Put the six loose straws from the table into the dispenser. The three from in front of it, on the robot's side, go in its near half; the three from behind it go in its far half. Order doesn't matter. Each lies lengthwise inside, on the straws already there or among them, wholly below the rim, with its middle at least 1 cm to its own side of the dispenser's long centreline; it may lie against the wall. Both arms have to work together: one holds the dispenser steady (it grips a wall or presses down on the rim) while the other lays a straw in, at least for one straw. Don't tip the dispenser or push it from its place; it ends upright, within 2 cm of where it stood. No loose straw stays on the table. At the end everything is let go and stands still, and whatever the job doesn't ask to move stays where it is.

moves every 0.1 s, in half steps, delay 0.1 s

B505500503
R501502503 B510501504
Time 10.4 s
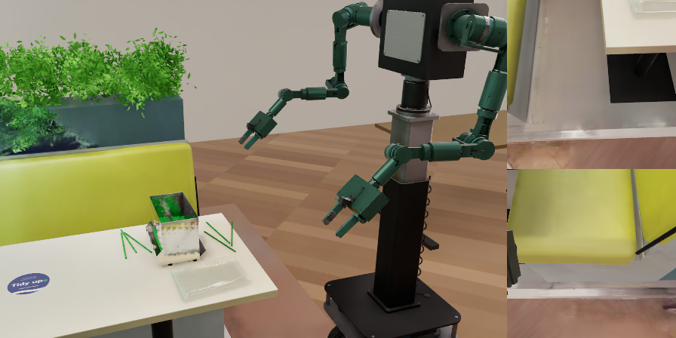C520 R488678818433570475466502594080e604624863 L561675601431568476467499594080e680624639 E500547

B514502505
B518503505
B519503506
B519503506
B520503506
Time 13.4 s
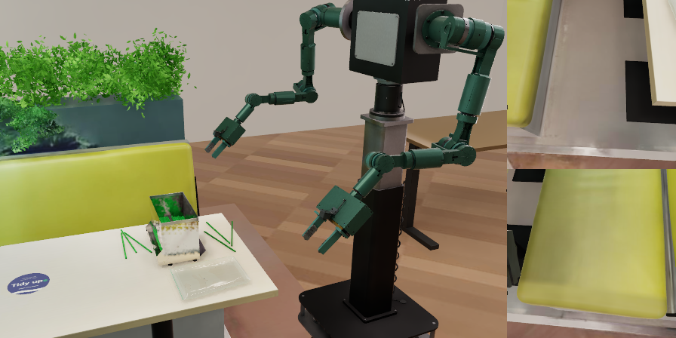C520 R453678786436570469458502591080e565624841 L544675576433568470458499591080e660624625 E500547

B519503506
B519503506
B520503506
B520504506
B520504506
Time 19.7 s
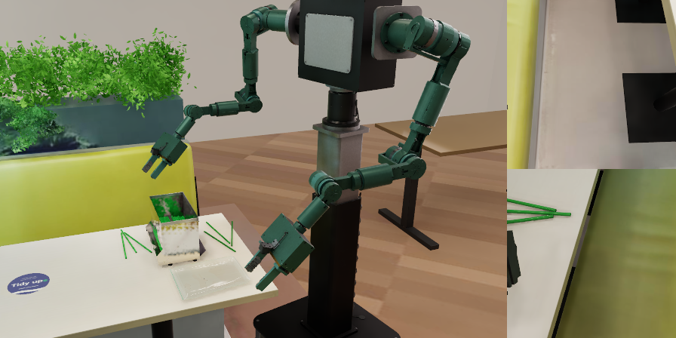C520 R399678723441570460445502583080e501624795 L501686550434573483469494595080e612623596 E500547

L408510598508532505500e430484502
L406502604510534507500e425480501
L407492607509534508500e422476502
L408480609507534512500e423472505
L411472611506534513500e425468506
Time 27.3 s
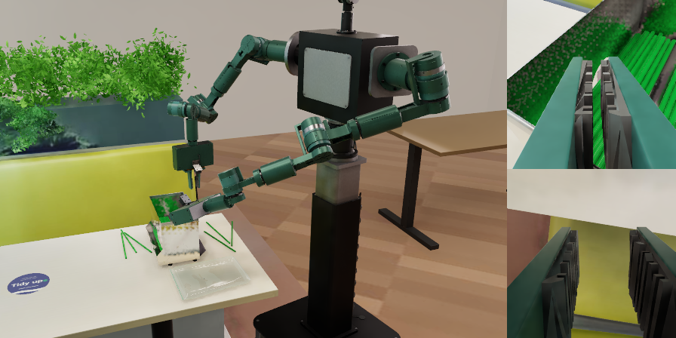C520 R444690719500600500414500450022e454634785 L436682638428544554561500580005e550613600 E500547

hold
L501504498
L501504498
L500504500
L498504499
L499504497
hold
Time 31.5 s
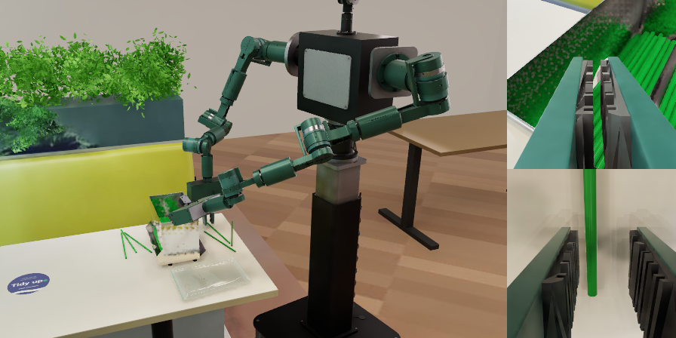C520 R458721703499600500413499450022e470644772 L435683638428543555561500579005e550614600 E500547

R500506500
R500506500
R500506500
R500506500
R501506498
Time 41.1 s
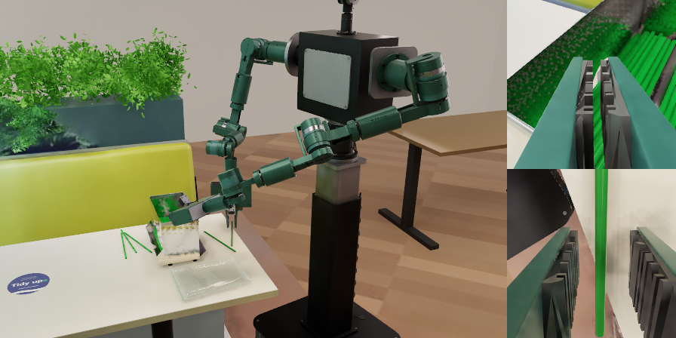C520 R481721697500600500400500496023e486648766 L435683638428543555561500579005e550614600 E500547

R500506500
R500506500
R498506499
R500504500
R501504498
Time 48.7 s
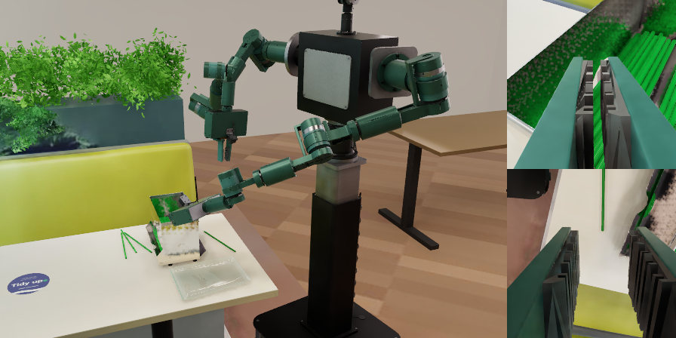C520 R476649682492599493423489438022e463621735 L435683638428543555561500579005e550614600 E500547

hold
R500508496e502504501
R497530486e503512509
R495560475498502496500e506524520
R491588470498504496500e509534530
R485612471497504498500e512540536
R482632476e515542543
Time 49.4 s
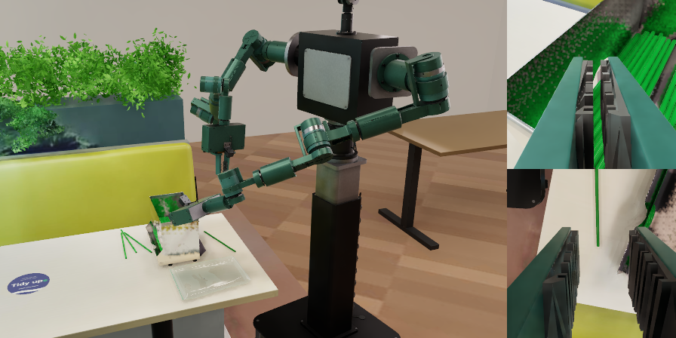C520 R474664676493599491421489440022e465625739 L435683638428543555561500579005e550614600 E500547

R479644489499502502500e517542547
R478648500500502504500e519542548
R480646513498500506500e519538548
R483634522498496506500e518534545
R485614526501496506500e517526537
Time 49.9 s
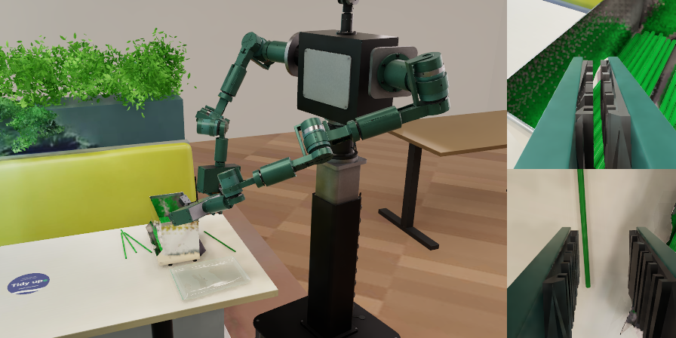C520 R468701674490599489421485441022e469636750 L435683638428543555561500579005e550614600 E500547

R491586525502496504500e513518525
R495550516e506512516
R498520506e503506507
R500504500
hold
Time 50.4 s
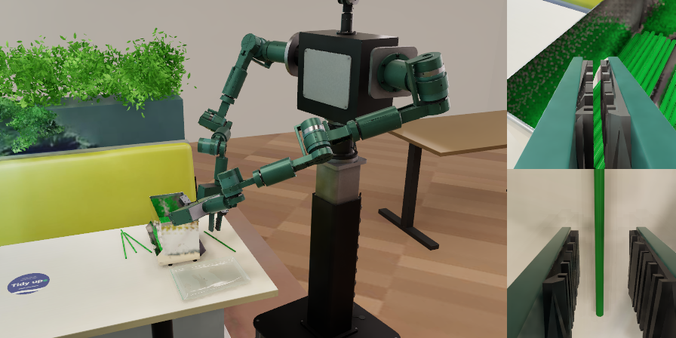C520 R466716679488599490422484439022e472639756 L435683638428543555561500579005e550614600 E500547

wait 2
R500504500
R500508500
R500510500
R500510500499500502500
R498510499
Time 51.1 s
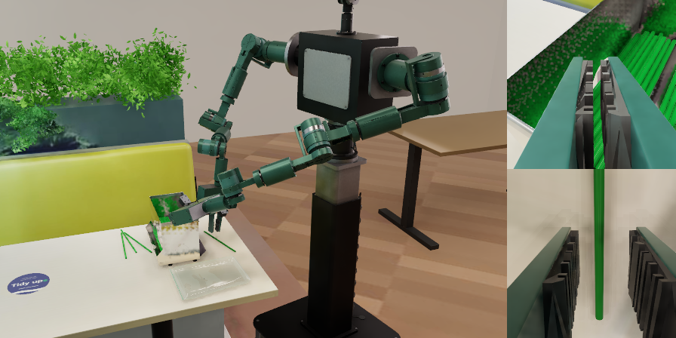C520 R466717679488599490423484439022e472640756 L435683638428543555561500579005e550614600 E500547

R498510499
R500510500
R501510498
R499510497
R499510497
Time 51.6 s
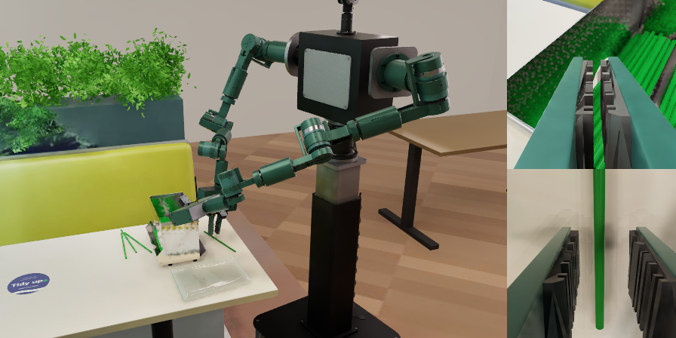C520 R465720679487599489423483439022e472640756 L435683638428543555561500579005e550614600 E500547

R498510499
R498508499
R500506500
R500506500
R501506498
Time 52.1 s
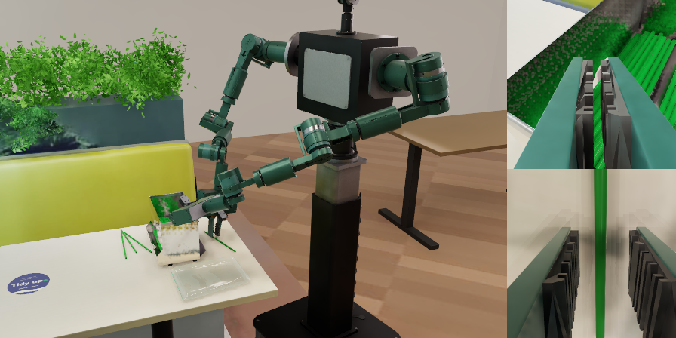C520 R465721679487599489423483439022e473640756 L435683638428543555561500579005e550614600 E500547

R499506497
R498506499
R500500500
R500500500
R500500500
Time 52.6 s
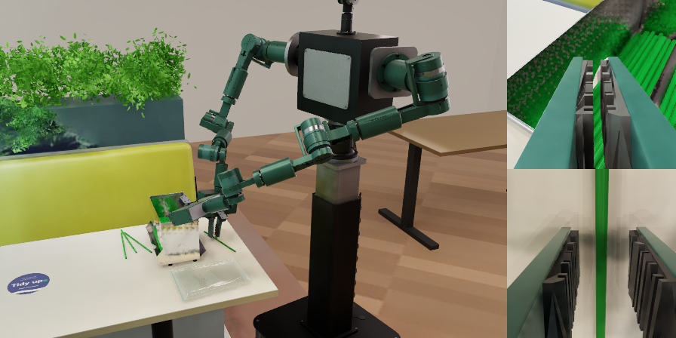C520 R465722678487599489423484439022e473640756 L435683638428543555561500579005e550614600 E500547

R499498502
hold
hold
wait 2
R501504498500500500495
R500506500500500500495
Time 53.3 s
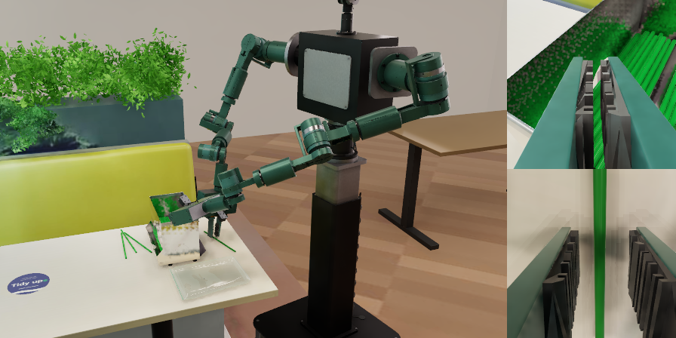C520 R465722679487599489423483439021e473640756 L435683638428543555561500579005e550614600 E500547

R501502498500500500492
R501500498500500500492
R500502500500500500493
R500502500500500500495
R500500500500500500495
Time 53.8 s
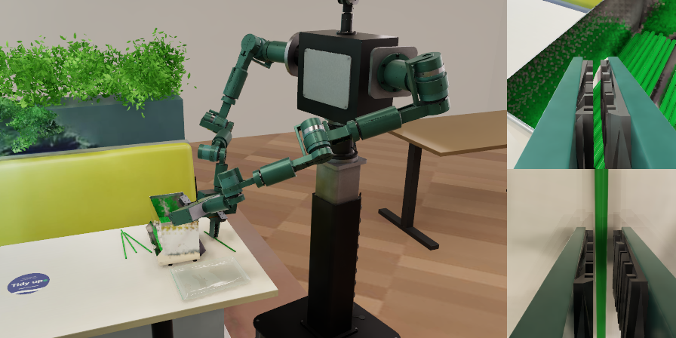C520 R465722679487599489423483439008e473640756 L435683638428543555561500579005e550614600 E500547

R501500498500498500495
R500502500500500500495
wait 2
R503456507502506497506
R505410515503512495500
R489398514503514495500
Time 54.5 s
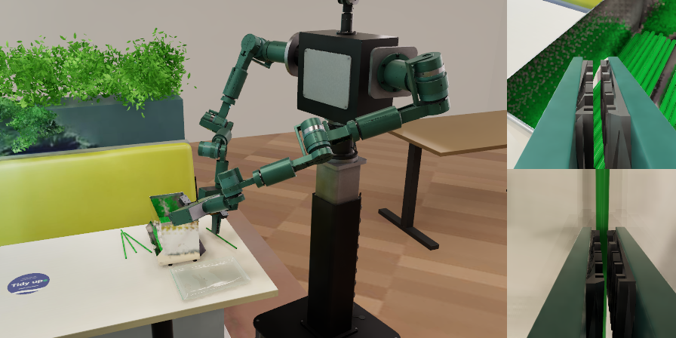C520 R467717681489599491421486441004e472640757 L435683638428543555561500579005e550614600 E500547

R475402517503514495500
R456406517503514495500
R446412517502514494500
R437416512502514494500
R435418508504514493500
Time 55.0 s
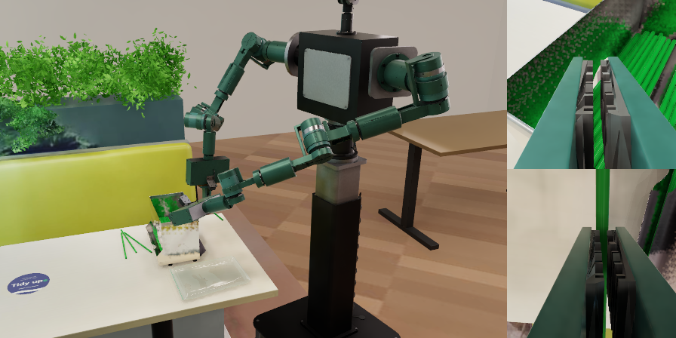C520 R457691685493600495413492452004e462633755 L435683638428543555561500579005e550614600 E500547

R432420492503516495500
R430424476503514495500
R433430457503514495500
R434436443502516494500
R463464462500508496500
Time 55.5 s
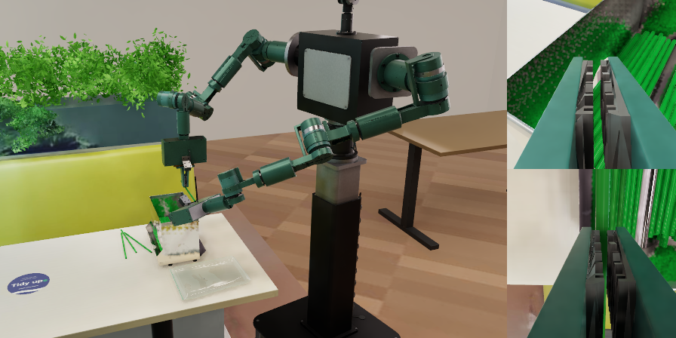C520 R439672680499600500407499464004e452620746 L435683638428543555561500579005e550614600 E500547

R490488486
hold
hold
hold
R500518493e504506498
R500564478e517514492
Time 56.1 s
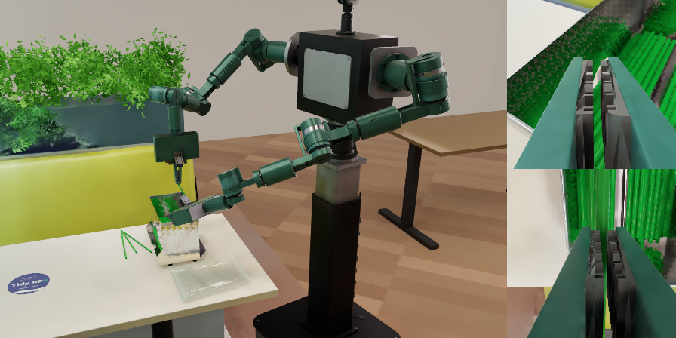C520 R436669676500600499406499466004e452615740 L435683638428543555561500579005e550614600 E500547

R502612471498500499500e532524487
R511638476e539530487
R516632486502500501500e538526486
R513590494e525514490
R508536498e510506495
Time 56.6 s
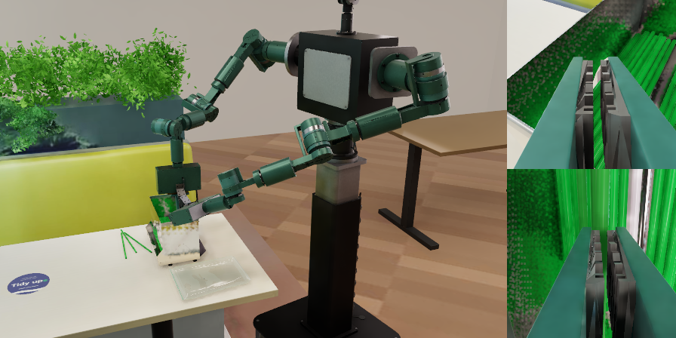C520 R437697671500600499406499467004e459620738 L435683638428543555561500579005e550614600 E500547

R503506499
hold
hold
hold
R498500499500498500514
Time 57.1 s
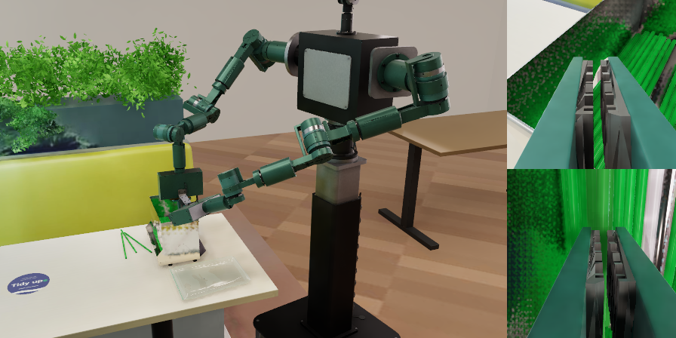C520 R438700671500600499406500466004e460621738 L435683638428543555561500579005e550614600 E500547

R500500500500498500509
hold
hold
hold
hold
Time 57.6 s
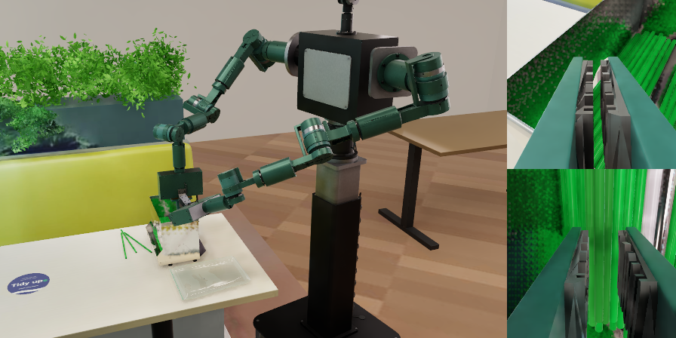C520 R438700671500600499406499466013e459620738 L435683638428543555561500579005e550614600 E500547

hold
R498456499
R498412499
R498394496
R498394499
R470412524500508500509
R441430550500514500509
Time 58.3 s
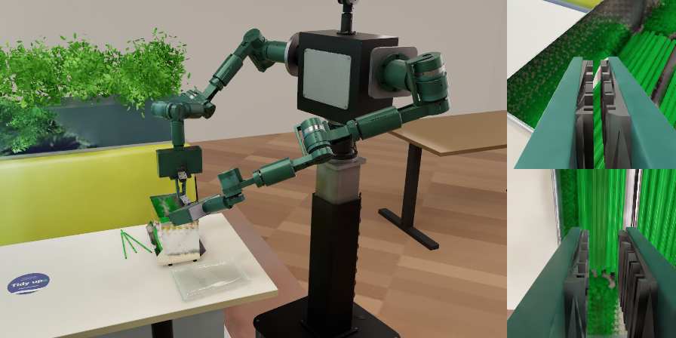C520 R437677672500600500406500466016e454616738 L435683638428543555561500579005e550614600 E500547

R429438561500516500500
R430438560500516500500
R430438560500516500500
R430436560500516500500
R432436561500518500500
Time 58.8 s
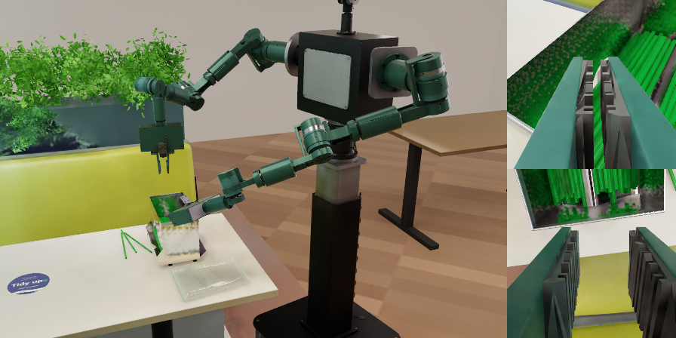C520 R420661688500600500402500480022e443610748 L435683638428543555561500579005e550614600 E500547

R431436558500518500500
R431436558500516500500
R430436560500516500500
R432436561499516502500
R433436559499516502500
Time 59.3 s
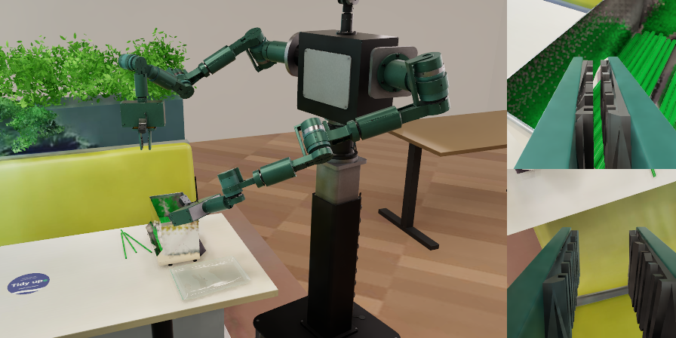C520 R402644704500600500400500496022e433600756 L435683638428543555561500579005e550614600 E500547

R459464533500510500500
R488490507
hold
hold
hold
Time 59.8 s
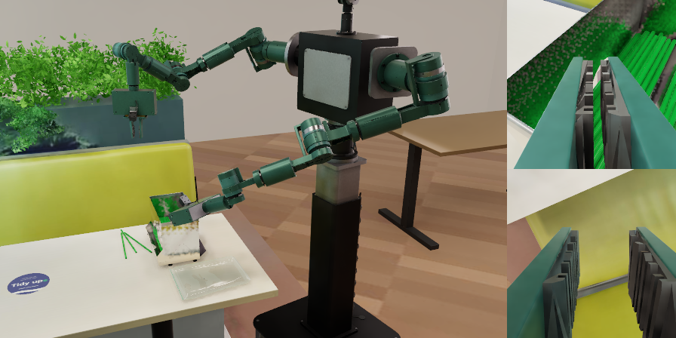C520 R395637710499600499400499502022e430594759 L435683638428543555561500579005e550613599 E500547

L502498501
L500494500
L499488497
L497482498e478452450
L489472498e470444447
L479458491
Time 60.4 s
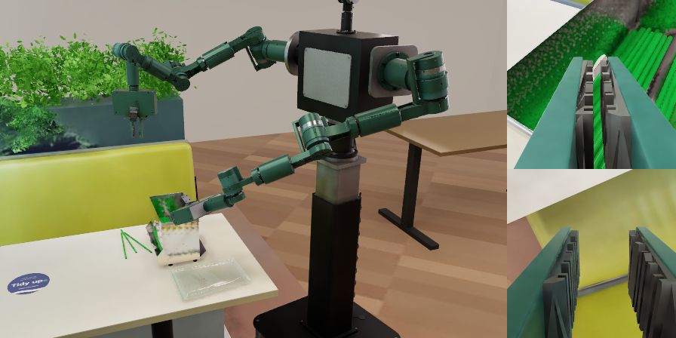C520 R395637710500600500400500502022e430594759 L436682638429545554561500579005e548608595 E500547

L478456498
L477454499
L485472497
L496490500
hold
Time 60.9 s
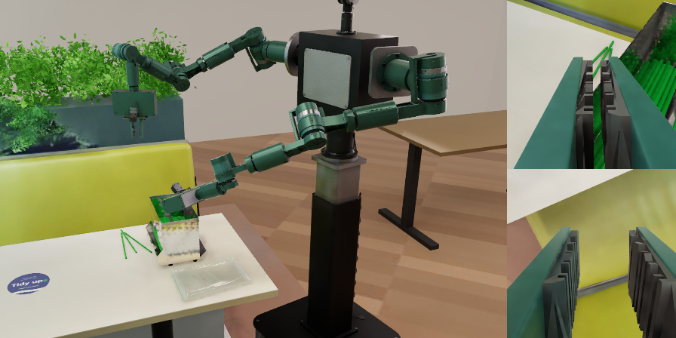C520 R395637710500600500400500502022e430594759 L430672637428544554560500580005e544601592 E500547

hold
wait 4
B502504505
B503508511
B504511515
B505513519
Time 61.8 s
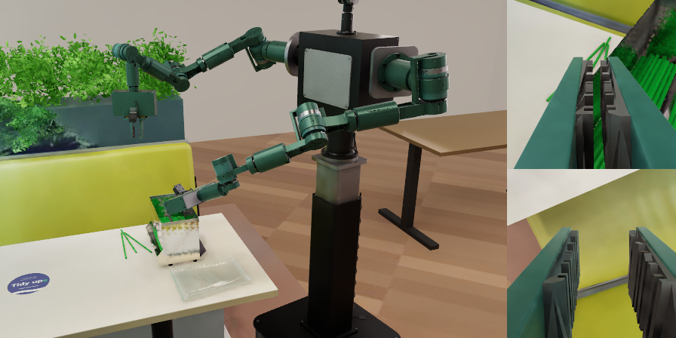C520 R395637707500600500400500501022e429594757 L432673635428544554560500580005e545601591 E500547

B505513520
B505513520
B505514520
B505514521
B505514521
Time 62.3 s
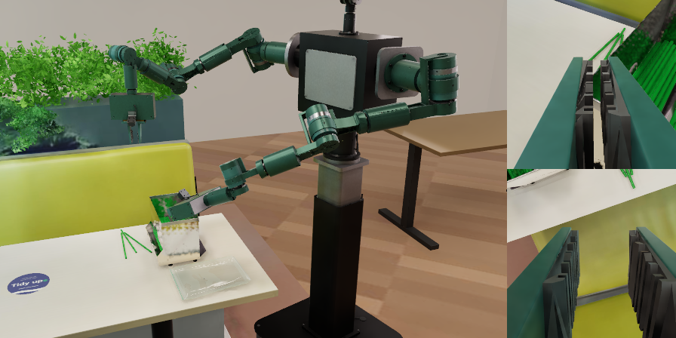C520 R396637694500600500400500496022e428594746 L437673624426544550556500583005e552601586 E500547

B505514521
B505513521
B505513520
B505513520
B505514520
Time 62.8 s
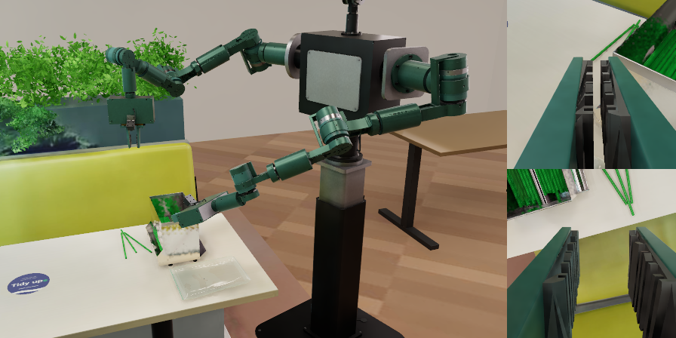C520 R398637680500600500400500491022e428594734 L442673613423544546552500586005e559601580 E500547

B505514520
B505514521
B504514521
B504514521
B504514520
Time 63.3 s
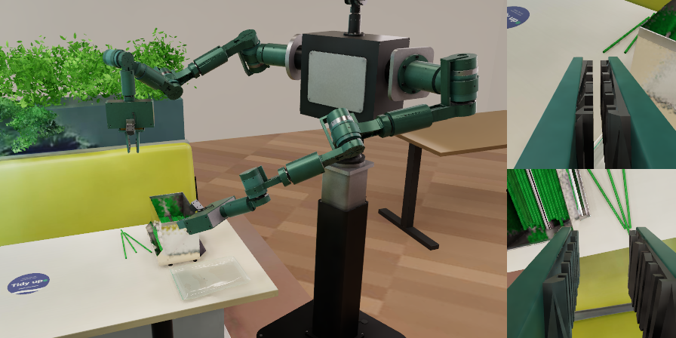C520 R401637667500600500401500486022e427594722 L448673601421544542547500588005e567600575 E500547

B503514520
B503514520
B503514520
B503514520
B503514521
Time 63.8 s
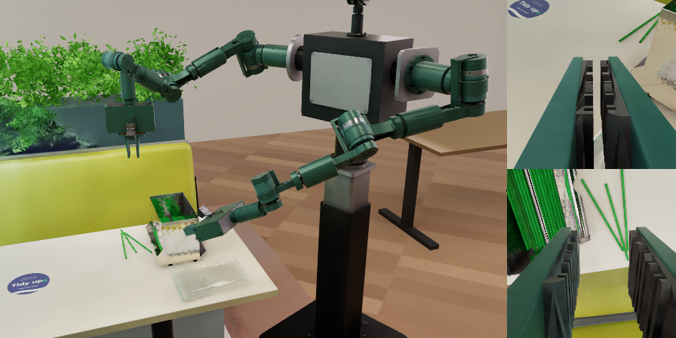C520 R404637654500600500402500481022e428594710 L454673591419544538543500590005e574600570 E500547

B502514521
B502514521
B502515521
B503515521
B503515520
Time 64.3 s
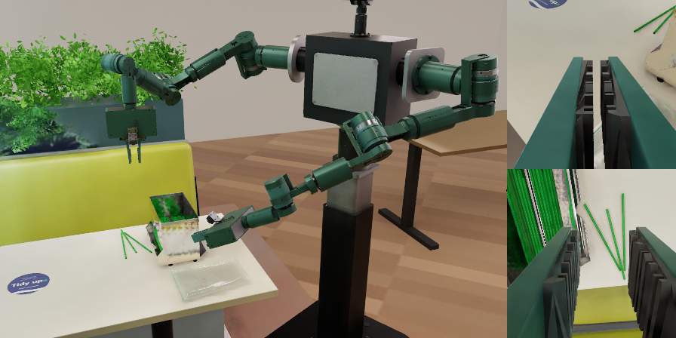C520 R408637641500600500403500476022e429594698 L462673580417544534538500592005e582600566 E500547

B503515520
B503514520
B503514520
B503514520
B503514521
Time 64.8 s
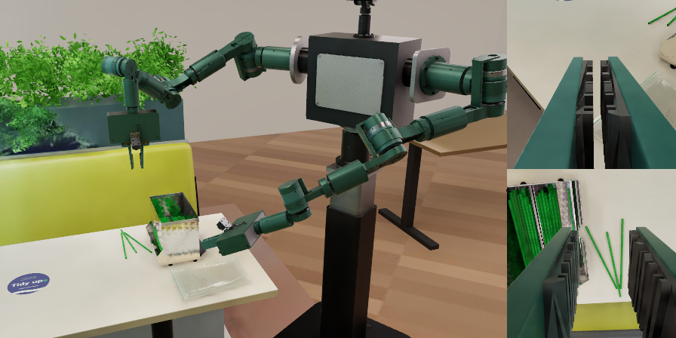C520 R413637628500600500404500471022e431594686 L469673570416544530533500594005e591600562 E500547

B503515521
B503515521
B503515520
B502511515
B501507509
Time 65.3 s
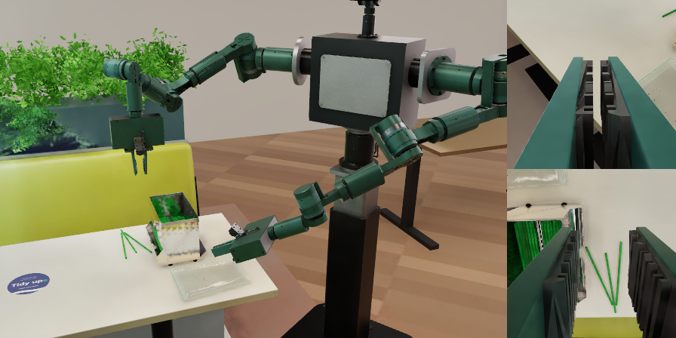C520 R418637615500600500406500467022e433594675 L477673561414544526529500596005e599600558 E500547

hold
hold
hold
hold
hold
